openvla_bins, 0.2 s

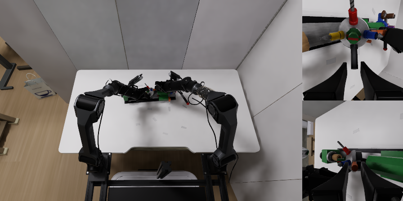R 39 -76 1040, -68 3 73, 72 24 65, 22. L -27 -18 1033, 72 24 65, 68 -38 -62, 23. Camera 1012, 0 -46 -89

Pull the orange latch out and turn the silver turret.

128 128 128 128 128 128 0 128 128 128 127 127 128 0
